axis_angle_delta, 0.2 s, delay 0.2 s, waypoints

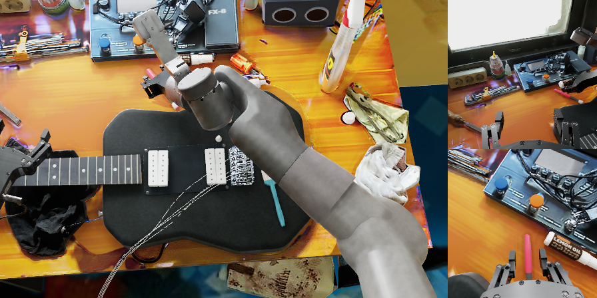R 630 111 58, 57 37 -73, 55 -83 1, 33. L 463 315 214, 92 -27 -27, -29 -96 -1, 70. Camera 122 15 1041, 33 -2 -94, -7 -100 0

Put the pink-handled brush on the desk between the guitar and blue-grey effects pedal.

right position: -1.9 -1.6 4.0; rotation: 0.62 -0.78 0.07 7.0; gripper: 5.0
